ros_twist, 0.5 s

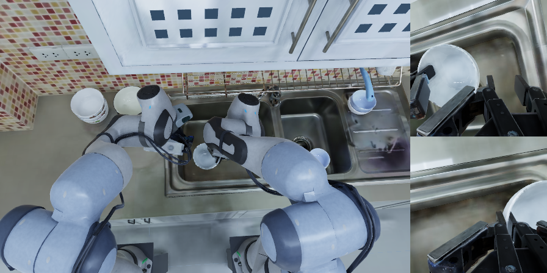R 366 -126 125, -29 25 -92, 22 96 20, 8. L 402 14 174, -21 -20 -96, 25 94 -25, 32. Camera 58 -53 1210, 35 -2 -93, -6 -100 0

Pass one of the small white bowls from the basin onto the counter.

right_twist: {linear: {x: 0.000, y: 0.009, z: 0.000}, angular: {x: 0.00, y: 0.00, z: -0.04}}
right_gripper: {position: 0.000}
left_twist: {linear: {x: 0.000, y: -0.006, z: -0.006}, angular: {x: 0.00, y: 0.02, z: 0.00}}
left_gripper: {position: 0.032}
